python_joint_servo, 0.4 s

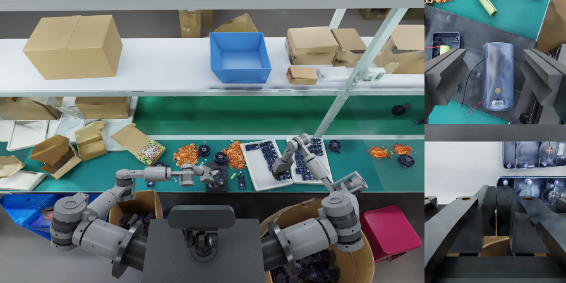R joints 130 -55 -114 -74 53 101 17, 447 -417 92, -3 2 -100, 22 -98 -2, 1. L joints 37 90 -11 -69 -42 50 -17, 435 -51 81, 19 -45 -87, -95 -31 -4, 56. Camera -162 -30 1439, 54 1 -84, 0 -100 -1
right.servo_j([2.273, -0.952, -1.986, -1.299, 0.919, 1.755, 0.289])
right.gripper.move(0.001)
left.servo_j([0.640, 1.566, -0.199, -1.209, -0.740, 0.875, -0.297])
left.gripper.move(0.056)

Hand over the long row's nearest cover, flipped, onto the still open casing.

right.servo_j([2.344, -0.984, -1.961, -1.231, 0.953, 1.824, 0.325])
right.gripper.move(0.000)
left.servo_j([0.635, 1.568, -0.200, -1.207, -0.743, 0.878, -0.296])
left.gripper.move(0.058)
